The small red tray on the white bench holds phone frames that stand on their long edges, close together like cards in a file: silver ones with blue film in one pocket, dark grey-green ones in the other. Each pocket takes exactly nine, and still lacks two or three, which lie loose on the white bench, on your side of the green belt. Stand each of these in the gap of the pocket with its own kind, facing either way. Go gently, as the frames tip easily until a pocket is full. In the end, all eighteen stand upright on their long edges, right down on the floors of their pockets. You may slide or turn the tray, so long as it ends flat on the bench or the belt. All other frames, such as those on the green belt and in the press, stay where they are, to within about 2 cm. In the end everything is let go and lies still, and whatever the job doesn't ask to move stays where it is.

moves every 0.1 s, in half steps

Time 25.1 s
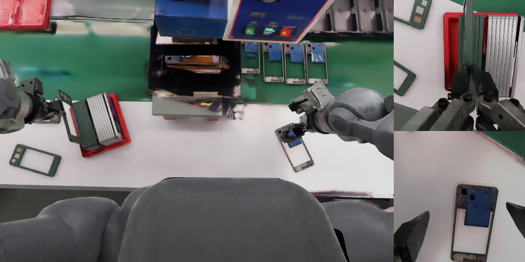C579 R572698292493599509583501556088e614553241 L400675297494598518594500534006e427533230

R556546474500538496500e474482526
R536534477498524498500e462474533
R525518482498512496500
R511508491
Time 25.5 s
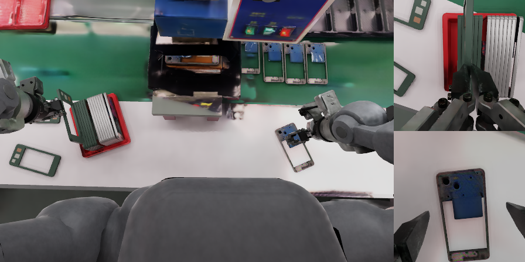C579 R579704289496599510591500542088e611551244 L400675297494598518594500534006e426533229

R502502496e483490511
Re483490511
R502502496
R500504496
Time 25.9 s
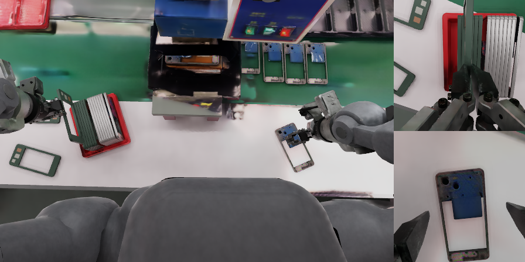C579 R579704289496599510591500542088e609550245 L400675297494598518594500534006e426533229

hold
hold
hold
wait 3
R498512500 L496502494
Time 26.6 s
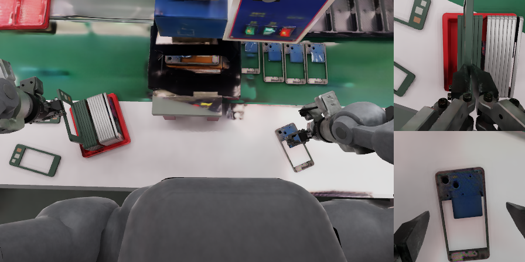C579 R579705288496599510591500542088e609551247 L400675297494598518594500534006e425533229

R496526500 L491506491
R494550498 L481512481
R492566499e523552570 L474516476
R492558495e519548561 L480522479
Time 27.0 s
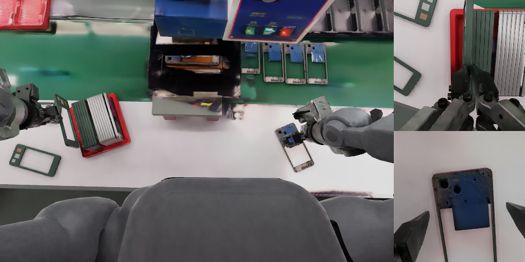C579 R578714288496599510591499542088e613557256 L396677294494598518594500534006e422534228

R496544496 L489528487
R498526502 L495544492
R498516502 L500556496500500498495
R498506504500500500479 L504560494500500496495
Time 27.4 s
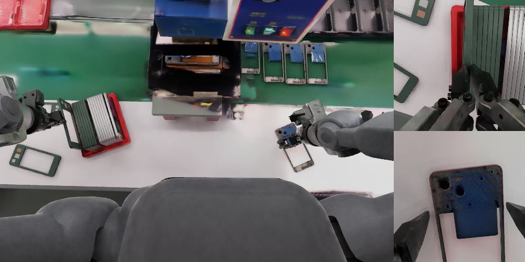C579 R578719287496599510591500542085e614562261 L396686293495598519594499534006e415537232

R500502504500500500479 L504558494500498496495
R500500504500500500485 L504548494500500496495
R498500502500500502491 L502540496500500494495e455526509
R498488502500500502491 L500526498e464522501
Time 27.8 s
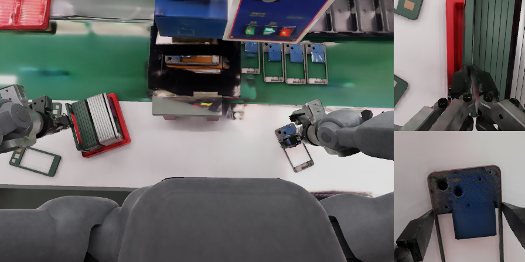C579 R578719288495599509591500542077e614561260 L397695293498598519594495534006e406542237

R498478502500500500491 L498516502
R494460502502500502490 L500510502
R484450501503498508490 L500506502
R456448503503494520490 L502502502
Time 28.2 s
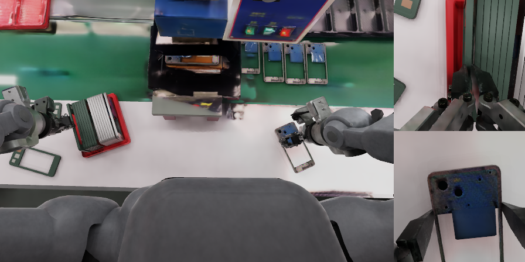C579 R574711287490599510590505544077e613556253 L397697293498598519594495535006e404544238

R432450505504490530490 Le489506491
R406446503505490540490 L502502502502500502514e487506487
R390442504503490544490 L502500502502502500507
R380440507501492544490 L502498500500502500505
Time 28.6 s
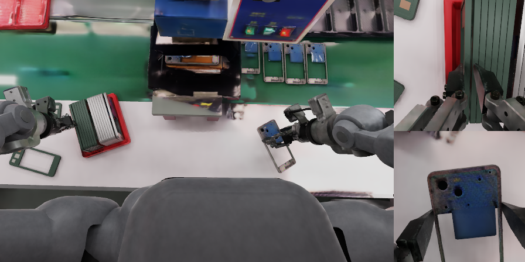C579 R553700286461592509581530550077e617556243 L397697293498598520594495534013e403544236

R378438511501492542490 L498496500
R377438515501494540490 L500476500498500504500
R377440515499496538490 L504458502498502506500
R375444513497498534490 L518444505506508500514e529480438
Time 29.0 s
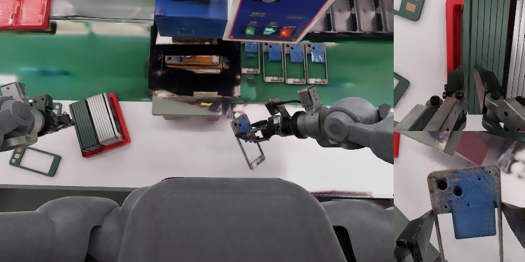C579 R528688288436577506568552552077e623563244 L398691293496598519594497533015e407541231

R373444513496502532490 L530438504510514493514e524484416
R373446513496504528490e514548559 L546418503517520485511
R373448511496504526490e499540572 L558400504522528478500
R371446512496506526490 L562388503524528474500
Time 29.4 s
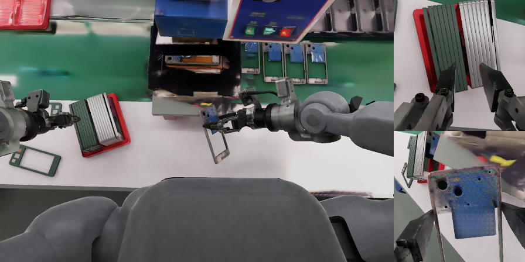C579 R502676293422562508558567546077e623571257 L410674293514594529597481514027e413540209

R372450509496506522490 L564384503524528474500e559504399
R372454509495508518490 L563382505524526474500e561502425
R371454512495512516490e447524598 L560386502522526472500
R371454512495514514490e447540598 L556396502518522475500
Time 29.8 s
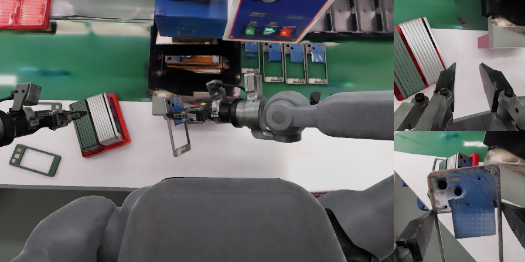C579 R477667297416552515553576537077e613575276 L425650293540583538591460490027e421543192

R367450512495516516490 L550406502516518477500e528502474
R369452514497516512490 L534434501513514485500e540484503
R371452514497518510490e446648610 L514464499505508492500
R387448512495518514490 L506486498
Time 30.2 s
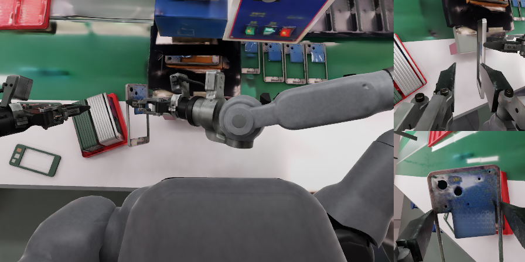C579 R453659302416547527553580528077e602592296 L431638293553575539585452479027e425542190

R406458505497514510490 Le528482522
R446478504498508504490e451552538 Le536476525
R470486500e481548519 L496504498
R490494503
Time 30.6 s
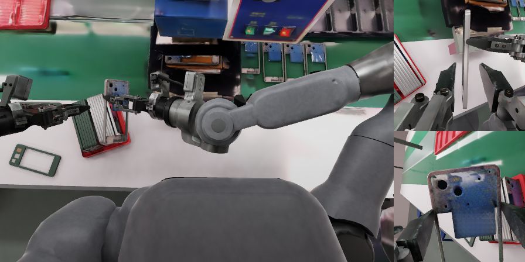C579 R443655303416545531552582524077e593603304 L432638293553575539585451478027e428540193

R494494502
R498496502
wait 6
L508510501
L514522501
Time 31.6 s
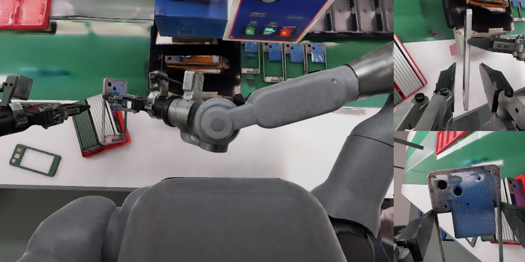C579 R442655303416544531552582524077e593604304 L432639293552575540585452479027e428539194

Re504542504 L530542500
Re506556504 L540558501
L538550497500502500491
L530534496500502500491
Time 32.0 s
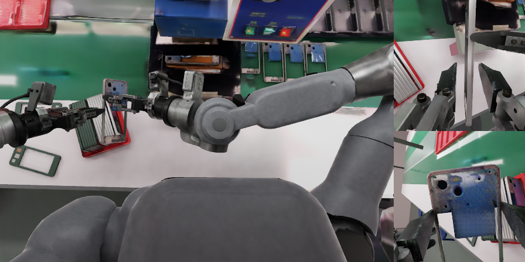C579 R442655303416544530552582524077e593609305 L437648294552575540586453478023e426539196

Re502538502 L518516497500500498475
Re502540502 L510506497498500498479
L504502500500500500489
L502500500500500500495
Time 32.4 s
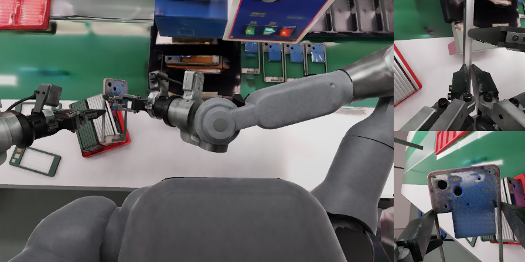C579 R442655303416545531552582524077e594613305 L439650294552575540585452478006e425539197

L502500500500500500495
L502500500500500500495
R500498500500500500514
R500500498500500500512
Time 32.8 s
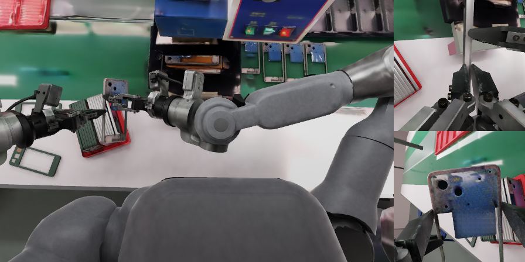C579 R442655303416544531552582524081e594614305 L439650294552575540585452478006e425539197

R500500500500500500510
hold
hold
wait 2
R520490493
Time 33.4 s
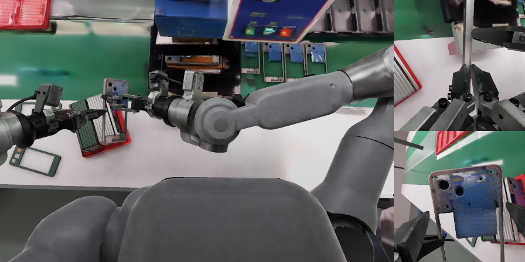C579 R443655303416545531552582524088e595614304 L439650294552575540585452478006e425539197

R537480487
R537478485e541530479 L498502500500504500495
R529482490e533542482 L498504500502508502495
R513490491 L494508504506518506495
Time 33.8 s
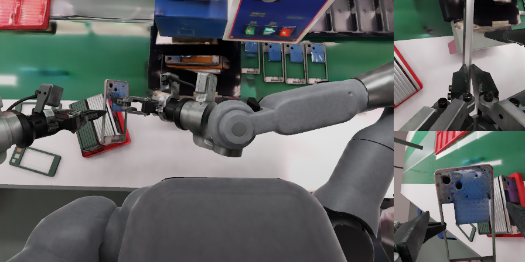C579 R449651301416545531552582524088e601618301 L439651293553576538585454474007e423540198

R504494498 L492512505509530507495
L488518507513542511495
Re500524500 L485522509515548515495
Re498528500 L487520509515552515495
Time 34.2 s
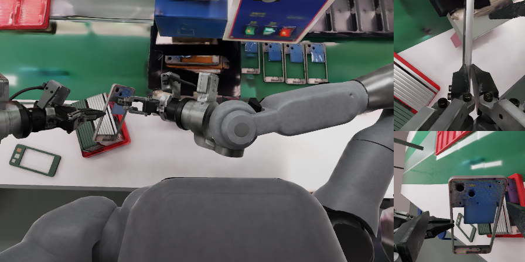C579 R450651301416545531552582524088e602620300 L437655294556578527575465444007e411543203

L487520509513554513495e432528535
L485520509513552513495e435528537
L487518511515552513494
L487520511513554513495
